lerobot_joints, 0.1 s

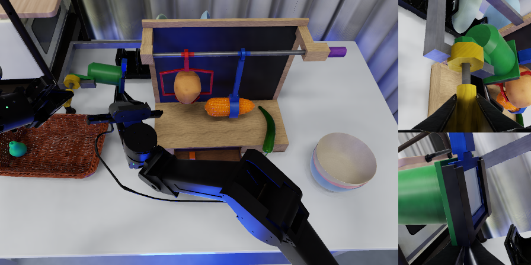R joints 56 135 91 58 34 16, 438 163 212, 92 35 19, 39 -83 -40, 0. L joints 5 69 67 -33 32 -33, 360 242 275, 73 -48 -49, 2 -70 71, 15. Camera -4 -4 699, 55 -4 -84, -3 -100 3
{"right_j1.pos": 55.9, "right_j2.pos": 135.1, "right_j3.pos": 91.4, "right_j4.pos": 58.2, "right_j5.pos": 34.0, "right_j6.pos": 15.7, "right_grip.pos": 0, "left_j1.pos": 5.5, "left_j2.pos": 69.5, "left_j3.pos": 67.5, "left_j4.pos": -32.6, "left_j5.pos": 32.5, "left_j6.pos": -33.1, "left_grip.pos": 17}

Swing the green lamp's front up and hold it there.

{"right_j1.pos": 55.7, "right_j2.pos": 135.0, "right_j3.pos": 91.8, "right_j4.pos": 58.6, "right_j5.pos": 34.1, "right_j6.pos": 15.6, "right_grip.pos": 0, "left_j1.pos": 5.4, "left_j2.pos": 70.9, "left_j3.pos": 68.2, "left_j4.pos": -31.8, "left_j5.pos": 32.6, "left_j6.pos": -33.2, "left_grip.pos": 0}
